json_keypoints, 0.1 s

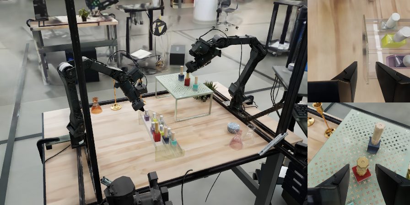R 136 -210 249, 62 33 -71, 46 -89 -1, 33. L 70 107 100, -5 -50 -87, -100 8 2, 24. Camera -1062 483 789, 82 -32 -48, -37 -93 0
{"right": {"points": [61.8, -249.9, 334.6, 124.1, -186.4, 249.7, 148.7, -233.7, 249.1]}, "left": {"points": [76.1, 166.6, 204.1, 47.7, 108.6, 100.6, 91.6, 105.2, 99.8]}}

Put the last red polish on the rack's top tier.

{"right": {"points": [70.9, -244.0, 320.1, 134.8, -183.6, 235.1, 156.5, -226.0, 234.7]}, "left": {"points": [75.8, 157.8, 188.6, 49.2, 100.0, 84.8, 89.8, 96.8, 84.2]}}
